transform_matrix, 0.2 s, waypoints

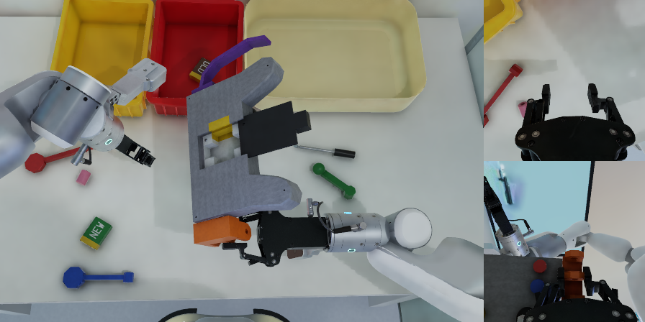R 310 -3 195, -7 99 10, -100 -6 -7, 24. L 475 172 92, 19 -11 -98, -48 -87 1, 47. Camera 162 5 857, 37 -3 -93, 2 -100 3
right matrix: 0.067 -0.996 -0.065 0.310 0.109 -0.058 0.992 -0.003 -0.992 -0.074 0.105 0.195; gripper: 0.024
left matrix: 0.855 -0.485 0.186 0.475 -0.472 -0.875 -0.111 0.172 0.216 0.007 -0.976 0.092; gripper: 0.047

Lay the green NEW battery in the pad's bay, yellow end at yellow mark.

right matrix: 0.067 -0.996 -0.065 0.310 0.109 -0.057 0.992 -0.003 -0.992 -0.074 0.104 0.195; gripper: 0.000
left matrix: 0.864 -0.492 0.106 0.421 -0.488 -0.871 -0.062 0.201 0.123 0.002 -0.992 0.087; gripper: 0.048
